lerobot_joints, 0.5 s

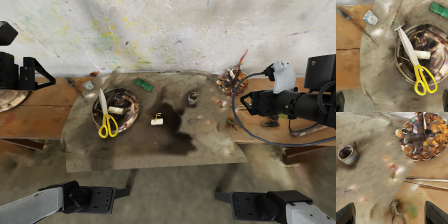R joints 5 63 54 -39 -9 -4, 308 -257 191, 64 21 -74, 24 -97 -7, 67. L joints 12 76 98 -83 5 11, 274 357 310, 49 2 -87, 0 -100 -2, 98. Camera 58 1 555, 47 4 -88, 3 -100 -2
{"right_j1.pos": 5.1, "right_j2.pos": 63.0, "right_j3.pos": 53.9, "right_j4.pos": -39.1, "right_j5.pos": -8.7, "right_j6.pos": -3.7, "right_grip.pos": 69, "left_j1.pos": 12.4, "left_j2.pos": 75.7, "left_j3.pos": 98.2, "left_j4.pos": -83.2, "left_j5.pos": 5.1, "left_j6.pos": 11.5, "left_grip.pos": 100}

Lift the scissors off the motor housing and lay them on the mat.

{"right_j1.pos": -10.2, "right_j2.pos": 73.3, "right_j3.pos": 90.1, "right_j4.pos": -84.0, "right_j5.pos": -6.1, "right_j6.pos": -12.0, "right_grip.pos": 69, "left_j1.pos": 12.4, "left_j2.pos": 75.7, "left_j3.pos": 98.2, "left_j4.pos": -83.2, "left_j5.pos": 5.1, "left_j6.pos": 11.5, "left_grip.pos": 100}
